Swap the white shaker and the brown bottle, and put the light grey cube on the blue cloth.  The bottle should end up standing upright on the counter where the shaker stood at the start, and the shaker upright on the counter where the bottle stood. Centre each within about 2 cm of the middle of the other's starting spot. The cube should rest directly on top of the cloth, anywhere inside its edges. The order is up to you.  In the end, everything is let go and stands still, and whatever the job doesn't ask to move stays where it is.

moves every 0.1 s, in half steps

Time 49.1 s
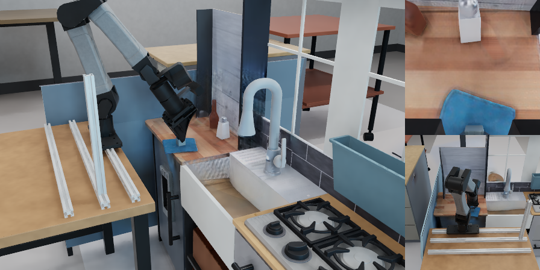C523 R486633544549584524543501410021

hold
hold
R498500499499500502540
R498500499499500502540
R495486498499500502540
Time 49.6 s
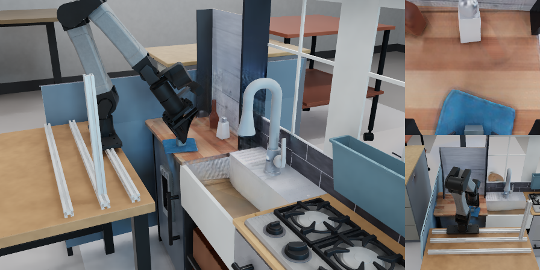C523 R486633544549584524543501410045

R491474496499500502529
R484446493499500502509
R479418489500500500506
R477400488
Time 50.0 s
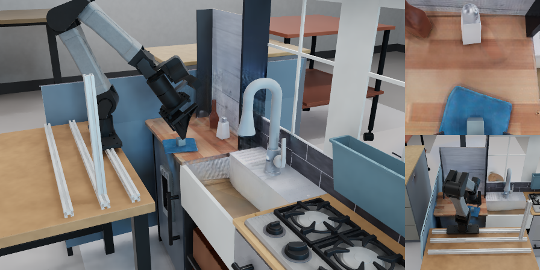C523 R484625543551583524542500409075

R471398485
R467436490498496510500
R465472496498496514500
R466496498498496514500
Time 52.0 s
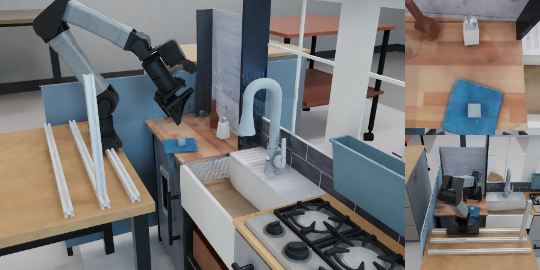C523 R481615542548585523543501410074

hold
hold
hold
hold
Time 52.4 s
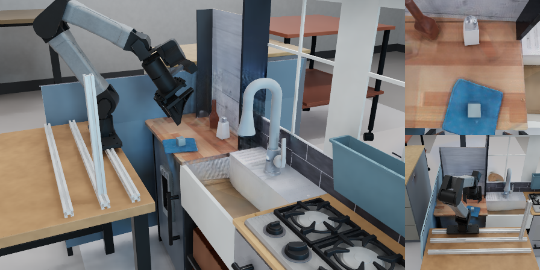C523 R481615542548585523543501410074

hold
hold
hold
hold
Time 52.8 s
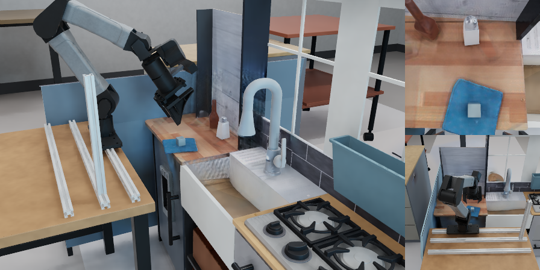C523 R481615542548585523543501410074

done
